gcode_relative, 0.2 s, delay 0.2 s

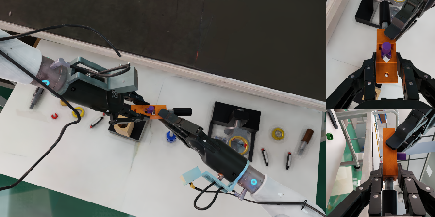R 449 49 285, 42 90 6, 7 -9 99, 22. L 447 98 298, 13 -61 -78, -96 -26 4, 32. Camera 232 5 931, 34 7 -94, 20 -98 0

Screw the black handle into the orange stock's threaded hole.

T1 G91 G1 X0.0 Y0.1 Z0.3 A0.0 B0.0 C0.0 S38.7
T2 G91 G1 X0.4 Y1.9 Z-1.7 A0.3 B0.0 C0.1 S0.0
